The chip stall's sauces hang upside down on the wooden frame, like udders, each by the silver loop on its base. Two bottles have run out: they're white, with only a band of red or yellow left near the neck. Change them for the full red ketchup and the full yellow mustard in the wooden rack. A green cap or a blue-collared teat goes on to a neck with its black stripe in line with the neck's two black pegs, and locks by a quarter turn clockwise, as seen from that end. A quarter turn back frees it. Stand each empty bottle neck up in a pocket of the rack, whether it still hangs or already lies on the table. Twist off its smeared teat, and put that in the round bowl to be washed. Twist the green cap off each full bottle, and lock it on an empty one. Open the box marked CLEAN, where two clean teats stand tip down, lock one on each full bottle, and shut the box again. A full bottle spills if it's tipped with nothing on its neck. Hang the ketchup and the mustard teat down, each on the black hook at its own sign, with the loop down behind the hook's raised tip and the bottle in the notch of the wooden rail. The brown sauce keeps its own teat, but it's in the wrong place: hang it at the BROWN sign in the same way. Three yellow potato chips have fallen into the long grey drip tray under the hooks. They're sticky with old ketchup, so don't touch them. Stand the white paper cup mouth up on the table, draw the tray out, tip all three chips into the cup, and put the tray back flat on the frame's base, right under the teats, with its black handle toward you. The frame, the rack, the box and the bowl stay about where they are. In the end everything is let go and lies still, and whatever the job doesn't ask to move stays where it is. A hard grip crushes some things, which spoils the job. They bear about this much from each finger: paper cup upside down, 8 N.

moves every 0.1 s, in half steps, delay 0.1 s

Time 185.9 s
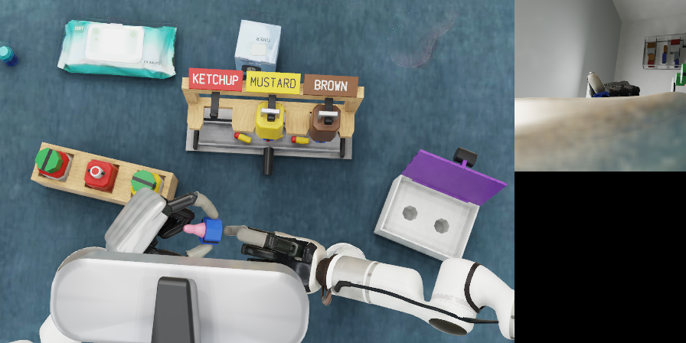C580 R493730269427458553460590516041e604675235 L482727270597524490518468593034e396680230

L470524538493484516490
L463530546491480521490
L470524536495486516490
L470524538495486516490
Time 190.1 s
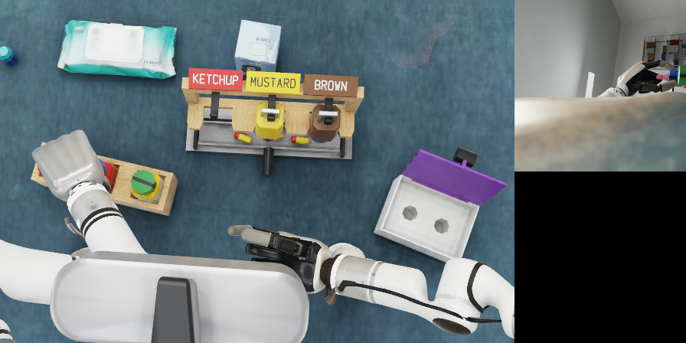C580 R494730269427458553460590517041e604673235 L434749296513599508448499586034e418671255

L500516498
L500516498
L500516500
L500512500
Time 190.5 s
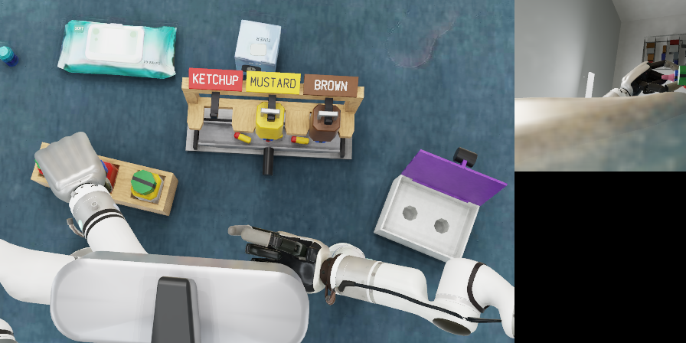C580 R494730269427458553460590517041e604673235 L434752296513599508448500586034e419673255

L500506500
L500504498
L500504496
L500504498
L500504498
L500504498
L500504498
L500504498
L500504498
L500504498
L500504498
L500504498
L500504498
L500504496500508500490
L500504496500516500490
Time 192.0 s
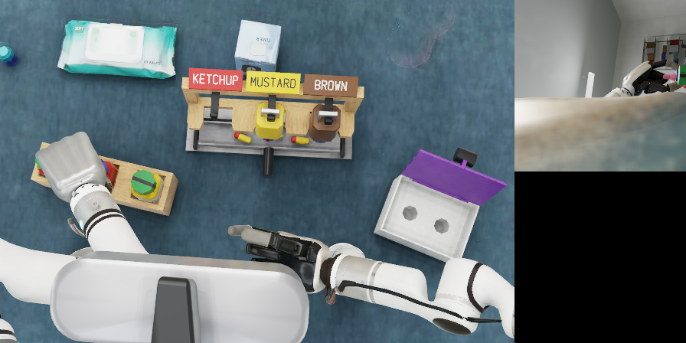C580 R494730269427458553460590517041e604673235 L434753296513599509449499586034e418673254

L500504496498528500490
L500504496498536498490
L500502496498540498490
L498502496498540500490
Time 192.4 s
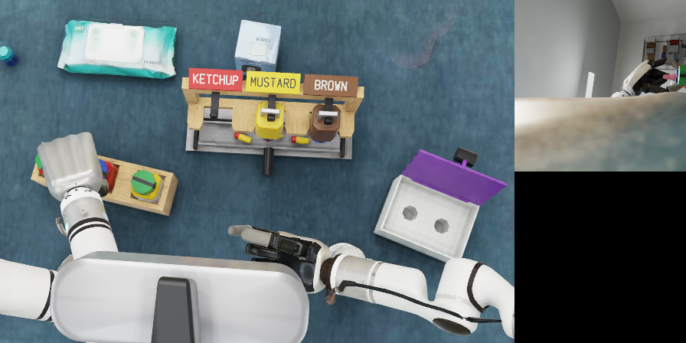C580 R494730269427458553460590517041e604673235 L434753296514599506468499595034e412668252

L498502496498540500490
L498502496498538500490
L498502496500538500490
L498502496500540500490
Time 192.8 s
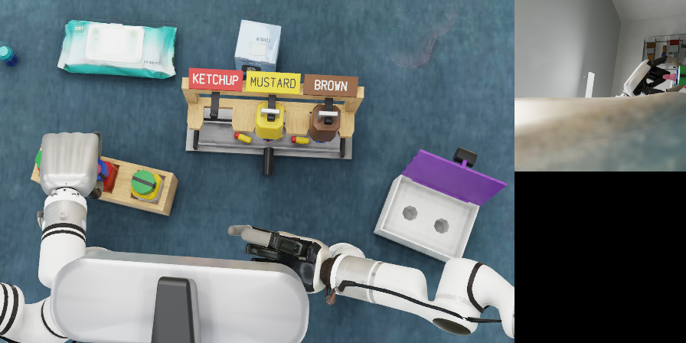C580 R494730269427458553460590517041e604673235 L434753296516599502496499600034e404660248

L498504496498540502490
L498502496498540502490
L498502496498540502490
L498502496500542502490
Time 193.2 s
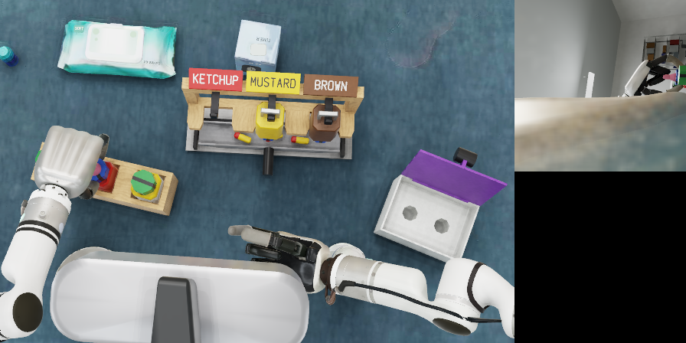C580 R494730269427458553460590517042e604673235 L434753296516599497524499597034e399652243

L500502496500542502490
L500502494500542504490
L500502496500542504490
L498502496500542502490
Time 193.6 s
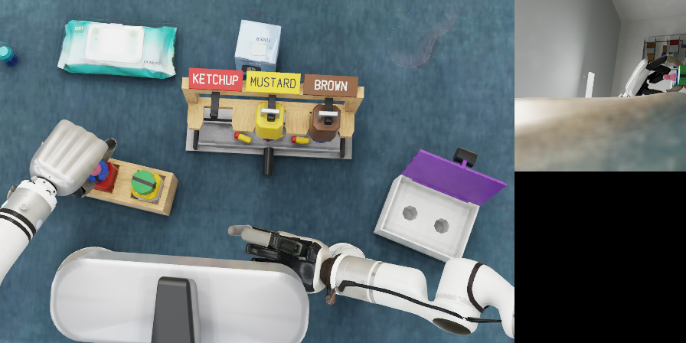C580 R494730269427458553460590517042e604673235 L434753296515599493550499586034e397649240

L498502496500542504490
L502502498502542504490
L502502498502542502490
L502502496500542502490
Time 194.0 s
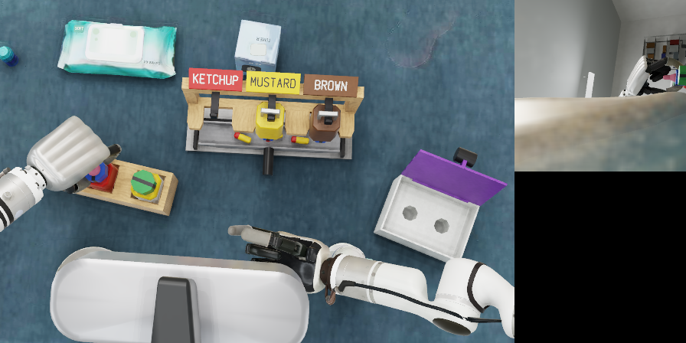C580 R494730269427458553460590517042e604673235 L433753296512599489573499569034e399650242

L502502496500542502490
L502500496502542502490
L502500496502534502490
L504502496500526500490
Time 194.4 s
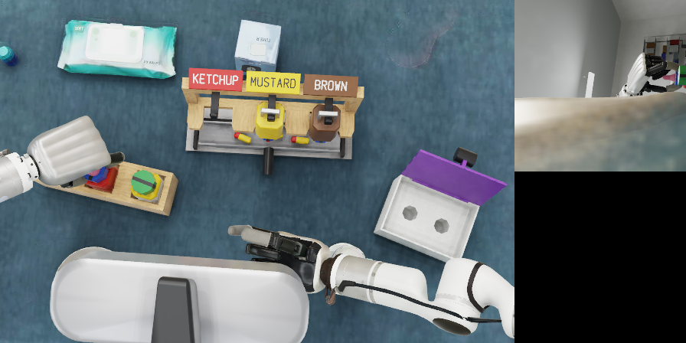C580 R494730269427458553460590517042e604673235 L433753295508599487589499546034e403656246

L504502498500514500490
hold
hold
hold
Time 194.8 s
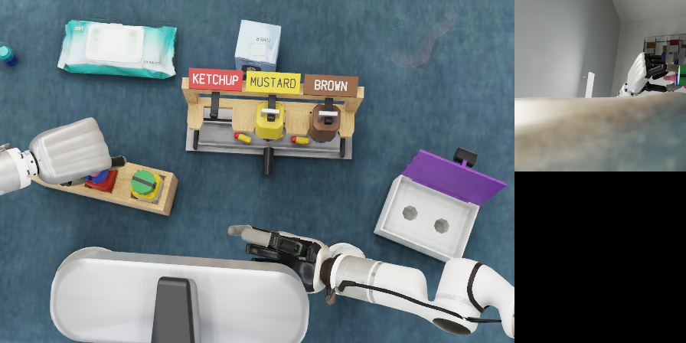C580 R494730269427458553460590517042e605673235 L433753295507599486592499538034e404659247

R500500500506498498505 L500486498
R500500502514496495505 L500470498
R498500502522492493506 L498452502
R498498500529490490505 L500446502
R498498502531490490506 L500436500500502500490
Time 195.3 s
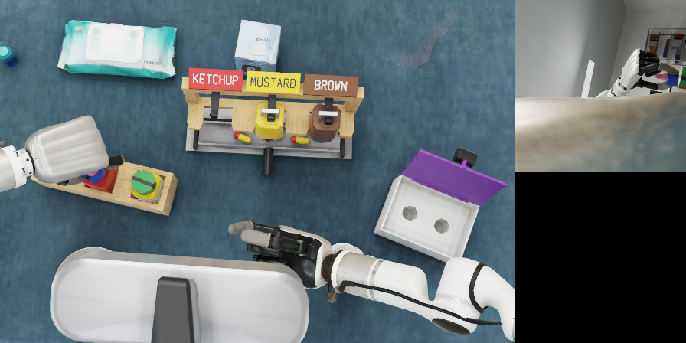C580 R494730269422455544464589527044e606676232 L434747295507599486592499538034e404653247

R498498504531490490506e503520482 L502428496500504500490
R498498502518494495505 L502452498
R500500502520492493506 L505460488502510498490
R498500502527490490505 L510452471502514496490
